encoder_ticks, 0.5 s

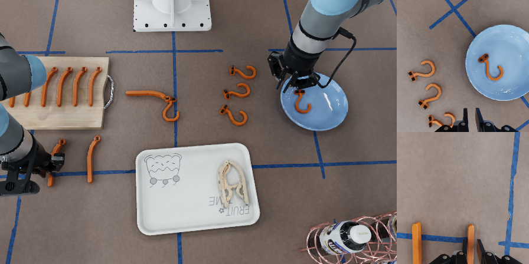R joints 50 -59 76 -74 121 46, 597 -332 30, 0 0 -100, 5 -100 0, 21. L joints -39 -110 -111 -90 -116 157, 422 280 128, 0 0 -100, 62 78 0, 17. Camera 857 -12 814, -41 8 -91, 7 100 6
2614,1380,2914,1202,3423,2573,21,1603,802,782,1029,725,3833,17

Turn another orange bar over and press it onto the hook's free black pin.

2607,1385,2889,1225,3420,2579,20,1614,885,813,521,724,3328,44
